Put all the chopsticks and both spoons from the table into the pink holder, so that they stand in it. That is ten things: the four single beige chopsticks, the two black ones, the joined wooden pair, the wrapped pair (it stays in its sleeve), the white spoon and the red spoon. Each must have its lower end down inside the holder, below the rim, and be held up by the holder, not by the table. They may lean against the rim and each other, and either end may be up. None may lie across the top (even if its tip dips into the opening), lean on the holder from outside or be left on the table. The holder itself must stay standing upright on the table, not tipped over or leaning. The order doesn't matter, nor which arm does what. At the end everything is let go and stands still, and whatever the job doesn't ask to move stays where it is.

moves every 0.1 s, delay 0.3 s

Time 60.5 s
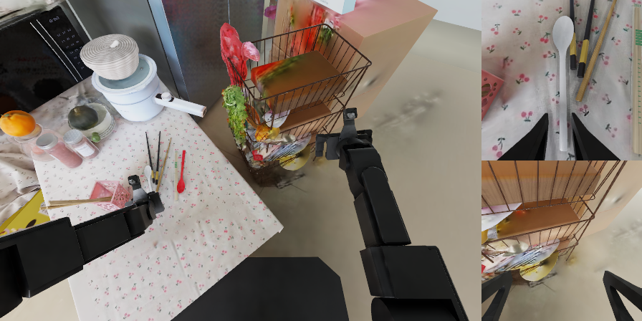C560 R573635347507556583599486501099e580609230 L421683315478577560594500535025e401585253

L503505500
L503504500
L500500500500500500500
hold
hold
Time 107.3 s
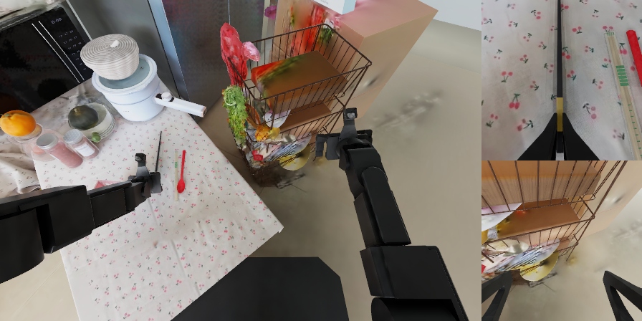C560 R573635347507556583599486501099e580609230 L420683335495577564600500508006e406579268

L494442496491508498495
L488441490490510499495e460453486
L484444485489511500495e464454482
L480447482489510500495
L478446485491512501495
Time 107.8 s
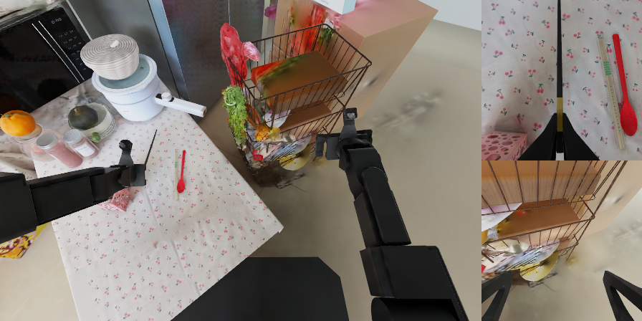C560 R573635347507556583599486501099e580609230 L416666330499585552600500502006e392565266

L476450483490513502495
L473457477488513503495
L472459478490512504495
L471460478490511504495
L472462477489511505495
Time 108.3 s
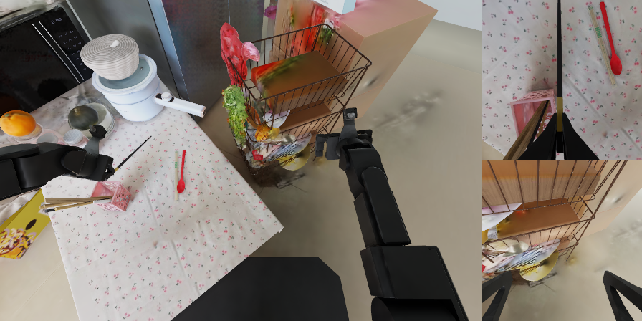C560 R573635347507556583599486501099e580609230 L405641318507596526598499478006e376541256

L471464479490512506495
L474466480490511506495
L473467480490510507495
L476469482490510507495
L477470483489509508495
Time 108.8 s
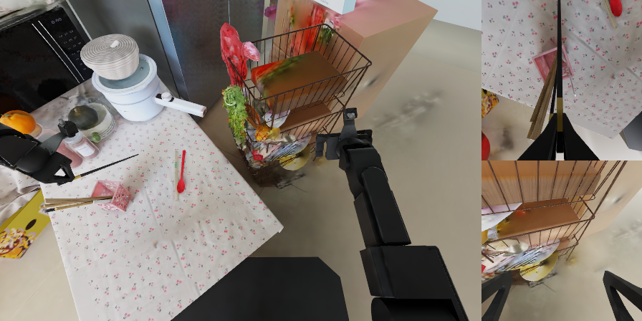C560 R573635347507556583599486501099e580609230 L394625305504600504591498458006e371527247

L480473486489507509495
L482475489489506510495
L489481494490504509495
L494487498491503508495
L499494501496502504495
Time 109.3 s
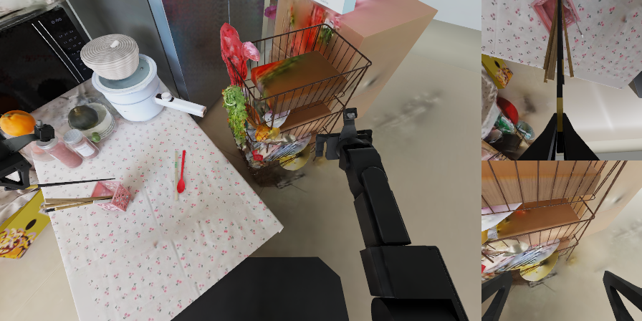C560 R573635347507556583599486501099e580609230 L381610293487597478581498442006e369521241

L505499507
L503499506
L503499506
L503499506
L503499506
